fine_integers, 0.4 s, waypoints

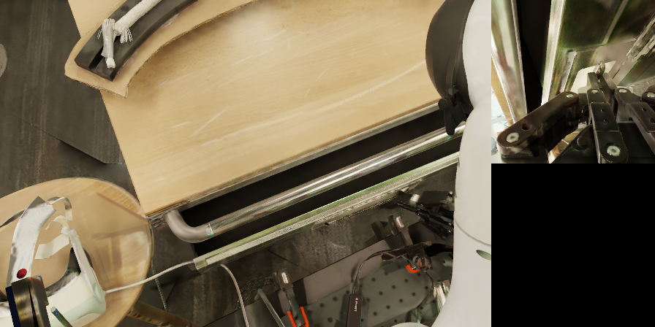R 246 -116 -101, 75 54 -38, -37 -14 -92, 8. Camera 149 226 798, 28 -12 -95, -39 -92 0
24618,-11637,-10097,-17373,9994,-5448,784

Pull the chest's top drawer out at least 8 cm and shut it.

27533,-11660,-10119,-17327,9812,-5601,28
